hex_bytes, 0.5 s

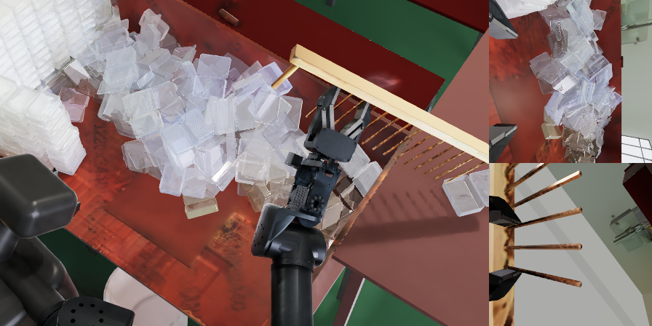R 200 889 750, 39 -48 78, -87 -47 14, 61. L -430 1305 804, 74 31 59, 62 1 -79, 107. Camera 1457, 0 83 56, 100 0 0

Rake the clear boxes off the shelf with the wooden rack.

AD2C808AC80880E873D15800800800800800800000
